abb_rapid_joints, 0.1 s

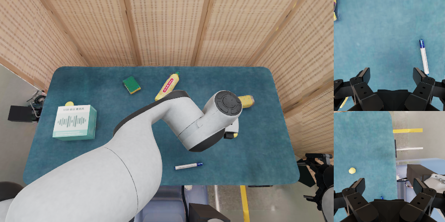R joints -12 -47 -17 -151 -14 105 24, 264 -427 345, 0 -2 -100, -100 -2 0, 85. L joints -16 11 -27 -121 8 131 -3, 420 -137 203, 2 0 -100, -100 0 -2, 76. Camera 242 -3 881, 36 3 -93, 9 -100 1
T_ROB_R: MoveAbsJ [-11.6,-46.9,-17.3,-150.8,-14.3,105.0,24.2], vmax, fine, tool0;
T_ROB_R: g_MoveTo 85.0;
T_ROB_L: MoveAbsJ [-16.5,10.7,-27.1,-120.9,7.5,131.1,-2.8], vmax, fine, tool0;
T_ROB_L: g_MoveTo 75.7;

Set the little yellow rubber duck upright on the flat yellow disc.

T_ROB_L: MoveAbsJ [-20.0,20.3,-26.5,-111.6,12.2,129.4,-8.1], vmax, fine, tool0;
T_ROB_L: g_MoveTo 75.8;
